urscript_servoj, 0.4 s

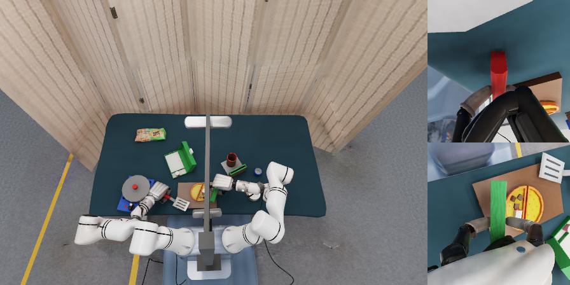R joints 65 -86 -25 -84 -94 74 0, 274 -45 86, -12 37 -92, 32 89 32, 21, tips 14 95 117, 4 118 149, -8 78 94, -25 81 77, -43 76 77. L joints -12 -75 -9 -100 92 46 29, 273 231 36, -18 -50 -85, 89 -45 7, 17, tips 17 96 114, 44 112 140, 34 76 79, 51 74 70, 61 80 51. Camera -149 -3 1396, 49 -3 -87, -5 -100 1
servoj([1.1323, -1.5034, -0.4340, -1.4614, -1.6482, 1.2878, -0.0060]) # right
rq_move(202) # right
set_thumb([0.014, 0.095, 0.117]) # right
set_index([0.004, 0.118, 0.149]) # right
set_middle([-0.008, 0.078, 0.094]) # right
set_ring([-0.025, 0.081, 0.077]) # right
set_little([-0.043, 0.076, 0.077]) # right
servoj([-0.2148, -1.3141, -0.1576, -1.7409, 1.6084, 0.7968, 0.5041]) # left
rq_move(211) # left
set_thumb([0.017, 0.096, 0.114]) # left
set_index([0.044, 0.112, 0.140]) # left
set_middle([0.034, 0.076, 0.079]) # left
set_ring([0.051, 0.074, 0.070]) # left
set_little([0.061, 0.080, 0.051]) # left

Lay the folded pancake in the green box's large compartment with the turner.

rq_move(255) # right
set_thumb([0.014, 0.095, 0.118]) # right
servoj([-0.2788, -1.1781, -0.2621, -1.9773, 1.2905, 0.7219, 0.8057]) # left
rq_move(255) # left
